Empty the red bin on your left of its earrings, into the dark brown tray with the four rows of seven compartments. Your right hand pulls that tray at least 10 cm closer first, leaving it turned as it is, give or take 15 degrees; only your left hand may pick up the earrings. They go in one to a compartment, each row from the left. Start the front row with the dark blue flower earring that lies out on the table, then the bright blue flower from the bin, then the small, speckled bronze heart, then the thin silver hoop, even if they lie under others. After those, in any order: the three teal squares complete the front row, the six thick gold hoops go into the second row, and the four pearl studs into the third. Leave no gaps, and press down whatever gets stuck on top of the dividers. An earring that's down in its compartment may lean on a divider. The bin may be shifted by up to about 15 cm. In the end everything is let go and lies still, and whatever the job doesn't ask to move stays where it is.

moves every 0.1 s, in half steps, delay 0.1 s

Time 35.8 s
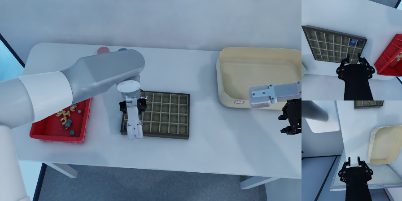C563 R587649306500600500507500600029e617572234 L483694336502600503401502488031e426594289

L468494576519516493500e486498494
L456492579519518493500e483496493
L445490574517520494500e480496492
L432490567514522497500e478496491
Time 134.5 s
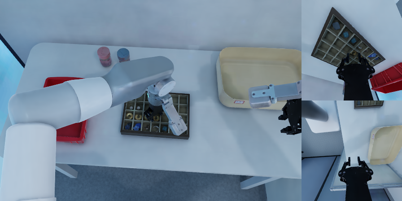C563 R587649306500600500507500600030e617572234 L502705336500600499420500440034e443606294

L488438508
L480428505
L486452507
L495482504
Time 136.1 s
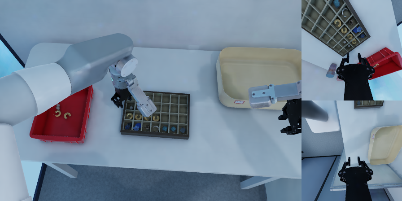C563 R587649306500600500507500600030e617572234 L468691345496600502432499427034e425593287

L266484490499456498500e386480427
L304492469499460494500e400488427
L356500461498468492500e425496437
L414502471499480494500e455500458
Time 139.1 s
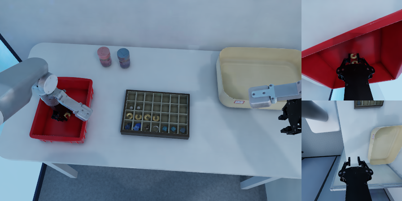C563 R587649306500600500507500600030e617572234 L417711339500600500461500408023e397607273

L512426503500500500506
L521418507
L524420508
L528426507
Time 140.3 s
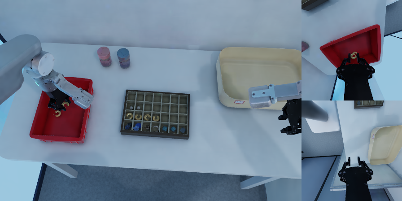C563 R587649306500600500507500600030e617572234 L423688339500600500462500408023e396597269

hold
hold
L512500505501502502500e505500506
L537500517502508504500e523500524
L578504531501516506500e548502548
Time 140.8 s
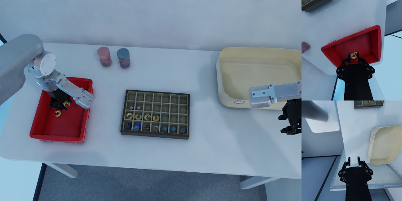C563 R587649306500600500507500600030e617572234 L425688340499600500460500408023e398597271

L620512541502524508500e575508568
L664522535502528508500e598518577
L698532519503532505500e615528575
L721538497500534500500e626538567
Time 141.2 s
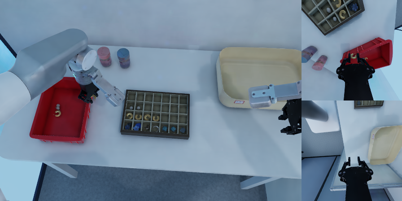C563 R587649306500600500507500600030e617572234 L451691347494600502446499416023e413599283

L729542472496534497500e631546554
L720542453495530494500e627548540
L695538438494526492500e612544523
L650528442495520494500e586536511
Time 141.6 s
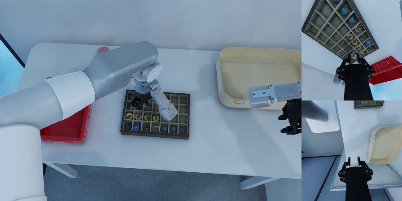C563 R587649306500600500507500600030e617572234 L495698342497600502429499430023e436607293

L593516459497512495500e554524505
L539508483e521510501
L506502499
hold
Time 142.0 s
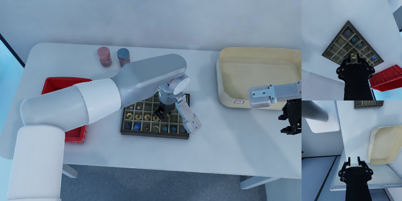C563 R587649306500600500507500600030e617572234 L511701335500600500424500435023e446611294

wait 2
L499508503
L499516503
L498520501
L499518498e513490500
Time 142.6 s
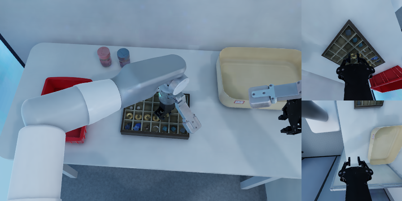C563 R587649306500600500507500600030e617572234 L511702336501600500424501435023e447612294

L499516498e513486500
L495508504
L497504504501500502514
L498502501500500500511
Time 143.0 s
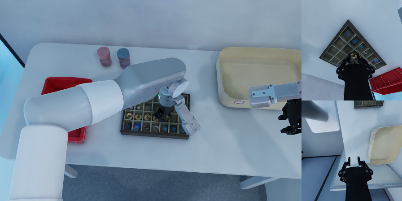C563 R587649306500600500507500600030e617572234 L511705335500600500424500435025e448611294

L500500500500500500507
Le509486500
L498482501e506472499
L495460504
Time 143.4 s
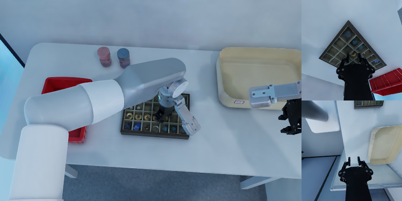C563 R587649306500600500507500600030e617572234 L511705335501600500424500435034e448609294

L490442503
L481432503
L487452504
L495482504e499478498
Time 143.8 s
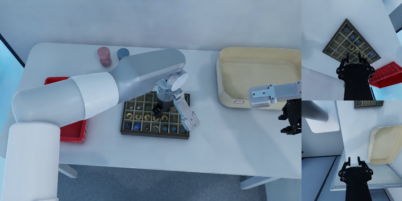C563 R587649306500600500507500600030e617572234 L509695335500600500424500436034e446603294

Le506488499
hold
hold
hold
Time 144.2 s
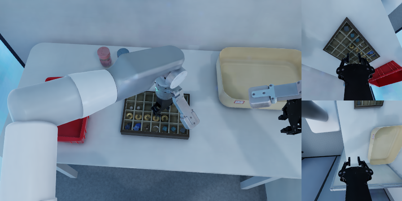C563 R587649306500600500507500600030e617572234 L508694336500600500424500435034e446601294

hold
hold
hold
hold
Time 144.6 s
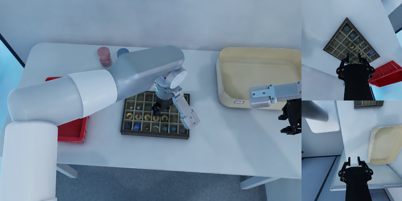C563 R587649306500600500507500600030e617572234 L508694336500600500424500435034e445600293

L487498509500492500500e493496499
L444494532502472499500e469488495
L384486563504444498500e435478490
L324480582506420499500e405470480
L277474582508402498500e386466467
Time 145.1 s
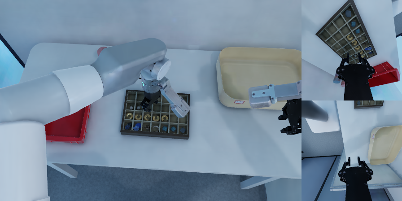C563 R587649306500600500507500600030e617572234 L494692343501600501444502417034e437598292

L245474562508392498500e374468452
L228476531504388498500e372472438
L235486491499390498500e379482430
L260496459496398497500e392490426
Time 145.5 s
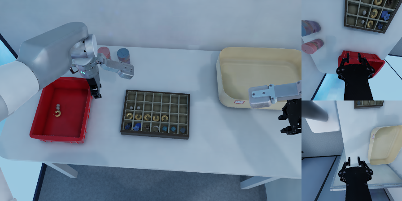C563 R587649306500600500507500600030e617572234 L444688353500600505518505402034e415592283

L306504437494414496500e411496428
L357508436492434497500e433502441
L420506455494460496500e462504463
L468504480497484499500e483502484
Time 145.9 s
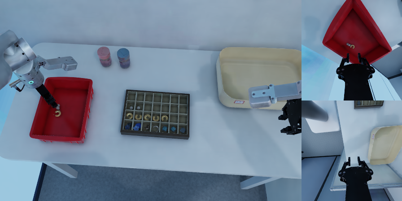C563 R587649306500600500507500600030e617572234 L409689342500600500568501426034e399591271

L493500495
hold
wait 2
L503520501494500505500
L504540505488500512500
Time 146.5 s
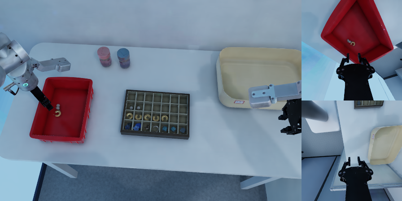C563 R587649306500600500507500600030e617572234 L406690341499600499571500429034e398592270

L508554503484502517500
L510556502483502515500e539548548
L507556501483500515500e539556543
L512558501485498514500
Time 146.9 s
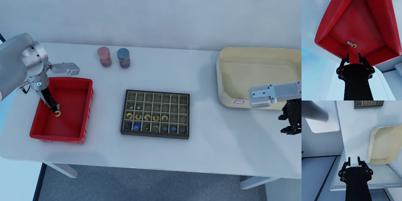C563 R587649306500600500507500600030e617572234 L407698342488599490570501429034e406597279

L505554497489500510500
L499550494
L493538490e488536497
L496528493e485532492
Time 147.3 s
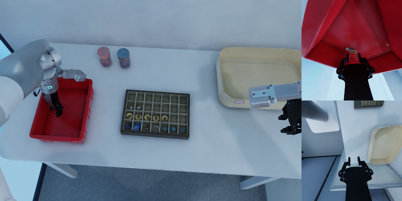C563 R587649306500600500507500600030e617572234 L407708342482597484570501429034e411605284

L501522493
L498516492
L498508496500500500495
L496504497500500500495
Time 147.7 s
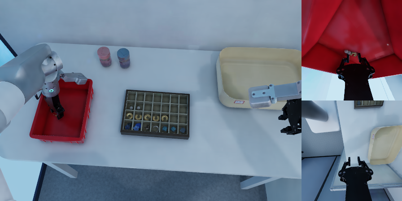C563 R587649306500600500507500600030e617572234 L407711341483597484570501429033e410609283

L499504498500500500492
L501504497500500500492
L501504497499500498492
L500504496499498498492
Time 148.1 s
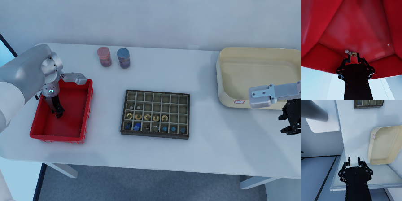C563 R587649306500600500507500600030e617572234 L407711341483597484570501429024e409609283

L499490498500498500492
L499476498500500500495
L505450502505500493495
L510428502514500487506
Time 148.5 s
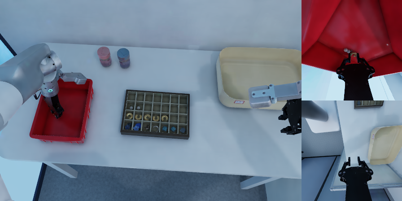C563 R587649306500600500507500600030e617572234 L408709340484597484570500429023e407607281

L514420502519500484500e438462446
L520420504518500482500
L523430502518500482500
L525434501519500484500
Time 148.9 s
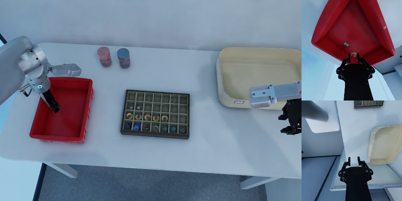C563 R587649306500600500507500600030e617572234 L411695340494600495570500429023e398601273

L515460499511500490500
L504484503
hold
hold
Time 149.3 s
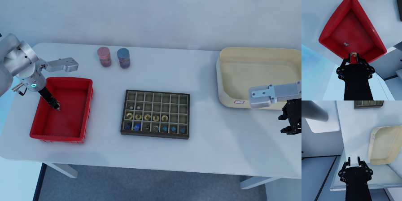C563 R587649306500600500507500600030e617572234 L413688340500600501570501429023e393599268

L509498505500502500500e505500506
L531498518501512502500e519498520
L565498537503526505500e538500541
L603502547503538505500e558502559
L639508548503548505500e576508570
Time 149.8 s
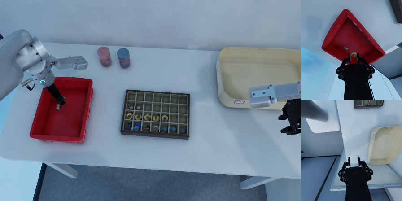C563 R587649306500600500507500600030e617572234 L421688345498600502561503421023e399599273

L668516543501556506500e593514572
L696524527500562504500e609522573
L716532505496566502500e619530566
L725538481496566500500e625538555
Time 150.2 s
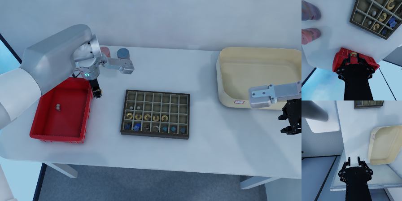C563 R587649306500600500507500600030e617572234 L455691353495600505525506403023e417602286

L723538460495562498500e626540543
L712536441492558497500e621542530
L688532433492552497500e611540517
L657526430494544496500e592534506
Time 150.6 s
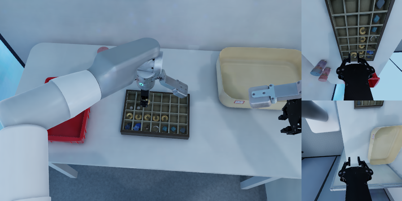C563 R587649306500600500507500600030e617572234 L497697345498600503483502402023e439609294

L618518440496532495500e569526500
L570510461496518497500e542516499
L528504484497508499500e520506499
L509502496
